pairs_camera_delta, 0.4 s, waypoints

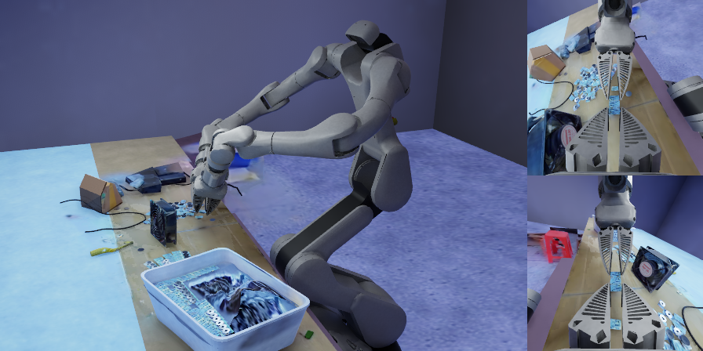R -210 107 1931, -2 75 -66, -97 -19 -18, 26. L -200 113 1878, -26 59 76, 97 19 18, 26. Camera 823, 0 -94 -34

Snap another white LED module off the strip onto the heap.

R: position x=+1 y=-2 z=-2 rotation rx=+6.3 ry=+1.2 rz=+0.9 grip=-26 | L: position x=+0 y=+0 z=+0 rotation rx=+0.0 ry=-0.3 rz=+0.0 grip=-26
